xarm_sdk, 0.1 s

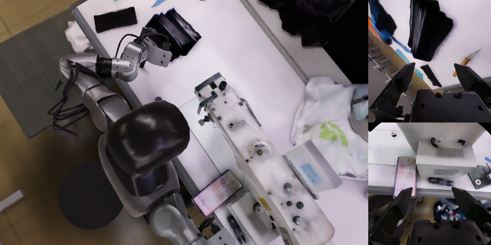R 76 -264 93, 67 6 -74, 9 -100 0, 81. L 192 348 93, 39 39 -84, -72 -44 -54, 82. Camera 55 -92 1051, 10 16 -98, 85 -53 0
right.set_servo_cartesian([75.9, -264.1, 93.3, -179.9, -41.9, 4.8])
right.set_gripper_position(840)
left.set_servo_cartesian([191.8, 348.1, 93.5, -147.3, 6.0, -54.6])
left.set_gripper_position(850)

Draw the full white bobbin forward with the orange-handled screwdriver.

right.set_servo_cartesian([75.7, -264.2, 93.2, -179.9, -41.9, 4.8])
right.set_gripper_position(850)
left.set_servo_cartesian([196.7, 358.9, 89.2, -142.2, 21.4, -65.1])
